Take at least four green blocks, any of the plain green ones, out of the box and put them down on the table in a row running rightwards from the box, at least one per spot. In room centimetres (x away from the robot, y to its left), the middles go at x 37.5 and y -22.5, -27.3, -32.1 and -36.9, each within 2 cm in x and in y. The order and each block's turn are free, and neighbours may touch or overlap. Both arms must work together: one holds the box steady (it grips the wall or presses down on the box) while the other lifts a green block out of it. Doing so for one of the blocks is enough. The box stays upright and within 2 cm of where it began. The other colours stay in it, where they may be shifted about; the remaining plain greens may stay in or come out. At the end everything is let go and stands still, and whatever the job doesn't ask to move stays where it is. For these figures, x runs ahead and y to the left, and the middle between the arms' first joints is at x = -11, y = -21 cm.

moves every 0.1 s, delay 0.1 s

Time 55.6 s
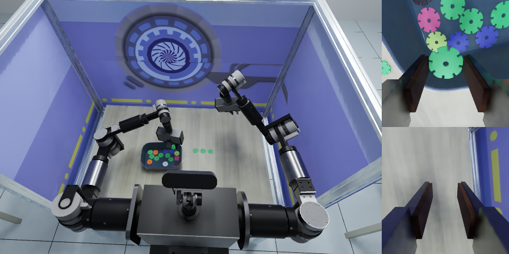C556 R561754444538589526592466482023e597732392 L475802415510600502405509531032e388746398

L564496503508529491500
L564499503509530491500
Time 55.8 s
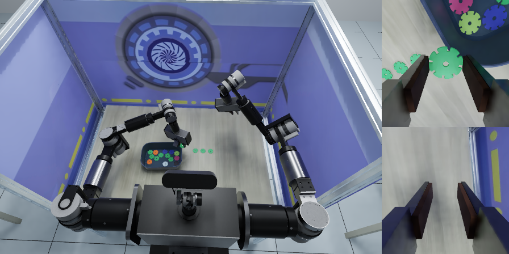C556 R561754444538589526592466482023e597732392 L489800416518598504415513551032e396745398

L564500503510530491500e535506495
L562502502511528492500
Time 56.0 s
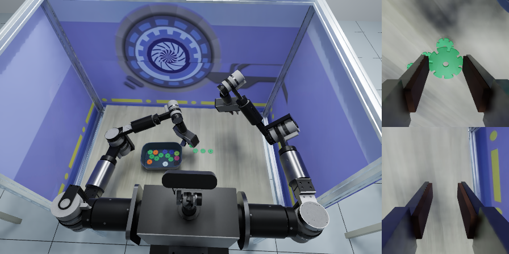C556 R561754444538589526592466482023e597732392 L503800416526596506431514571032e403745397

L562504502512527493500
L559517502512524494500
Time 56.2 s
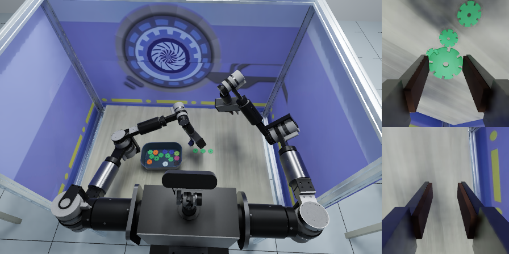C556 R561754444538589526592466482023e597732392 L517800417534594508449511585032e411747395

L553530501511521494500
L540534500508515496500
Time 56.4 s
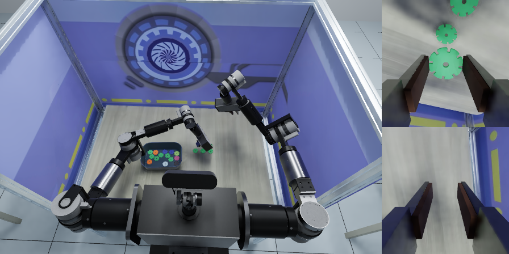C556 R561754444538589526592466482023e597732392 L530805417541591510466505594032e418749392

L526534500505509498500
L516524500502504499500
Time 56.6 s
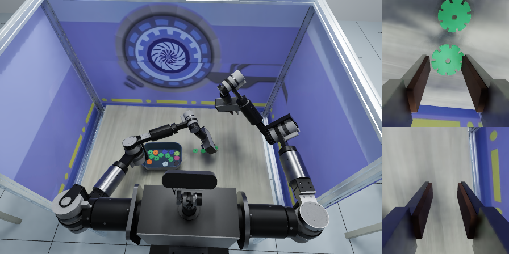C556 R561754444538589526592466482023e597732392 L537812417544589511475501597029e423753389

L510515500e509499497
L505507500e504495500
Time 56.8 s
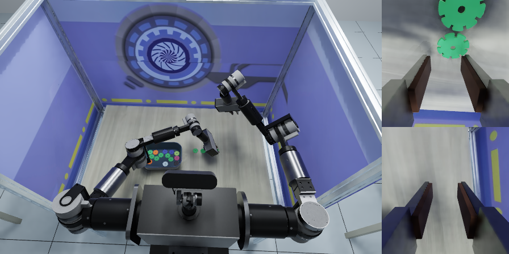C556 R561754444538589526592466482023e597732392 L541816417545589510477500597028e426755388

L500500500
L500500500
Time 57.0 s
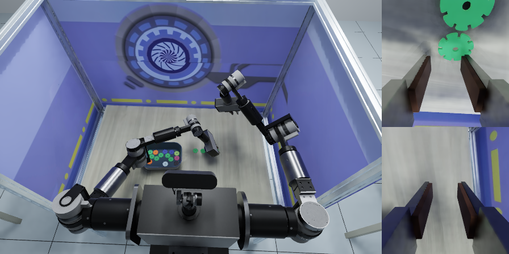C556 R561754444538589526592466482023e597732392 L541817417545589510477500597028e426754388

hold
hold
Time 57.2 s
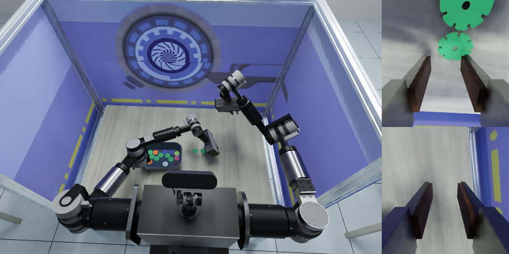C556 R561754444538589526592466482023e597732392 L541817417545589511477500597028e426754388

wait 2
L499488500500500500516
L499476500500500500516
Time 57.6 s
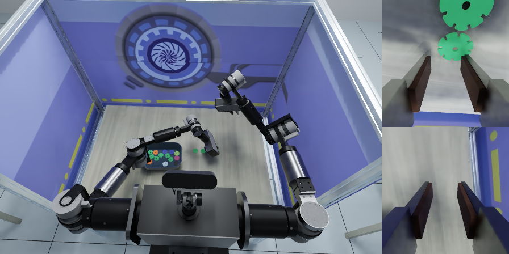C556 R561754444538589526592466482023e597732392 L541817417545589510477500597033e426754388

L491457498500500500505
L483444496
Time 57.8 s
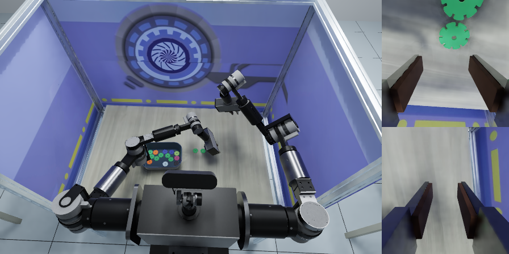C556 R561754444538589526592466482023e597732392 L540810417545589510477500597044e425750389

L483453497
L485466497
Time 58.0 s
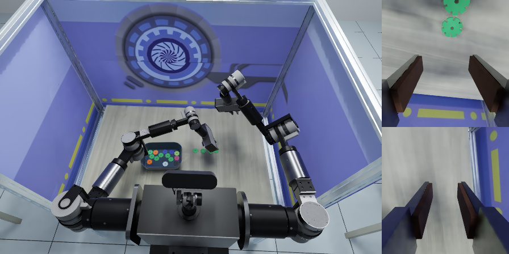C556 R561754444538589526592466482023e597732392 L536799416544589510477500597044e421745392

L492482498e489485506
L498495500e496491503
